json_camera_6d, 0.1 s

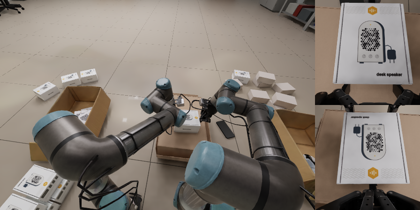R 277 101 905, -30 64 71, 6 -73 69, 0. L 101 100 918, 23 68 70, -5 72 -69, 88. Camera 948, 1 -69 -72
{"right": {"position": [0.277, 0.101, 0.905], "rotation": [-0.953, -0.249, -0.175, 0.064, -0.725, 0.686], "gripper": 0.000}, "left": {"position": [0.101, 0.100, 0.918], "rotation": [0.972, -0.120, -0.203, -0.054, 0.724, -0.688], "gripper": 0.088}}

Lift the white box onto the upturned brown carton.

{"right": {"position": [0.287, 0.097, 0.897], "rotation": [-0.951, -0.254, -0.178, 0.063, -0.721, 0.690], "gripper": 0.040}, "left": {"position": [0.091, 0.094, 0.912], "rotation": [0.971, -0.120, -0.206, -0.057, 0.722, -0.690], "gripper": 0.088}}
